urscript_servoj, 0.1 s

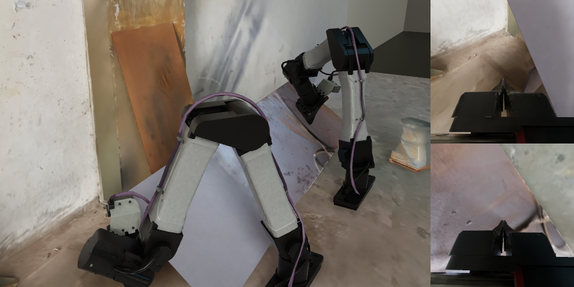R joints -40 104 73 -42 36 82, 255 -531 86, -18 -60 -78, -82 53 -22, 0. L joints 49 111 46 12 78 54, 341 379 54, 82 -54 -17, -55 -83 -2, 0. Camera -260 922 631, 50 -78 -39, -84 -54 -1
servoj([-0.6901, 1.8100, 1.2814, -0.7404, 0.6230, 1.4304]) # right
rq_move(255) # right
servoj([0.8530, 1.9403, 0.7957, 0.2096, 1.3542, 0.9422]) # left
rq_move(255) # left

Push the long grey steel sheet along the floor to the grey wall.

servoj([-0.6861, 1.8641, 1.3029, -0.6334, 0.5138, 1.4273]) # right
servoj([0.7909, 1.9288, 0.7277, 0.2427, 1.3950, 0.9177]) # left
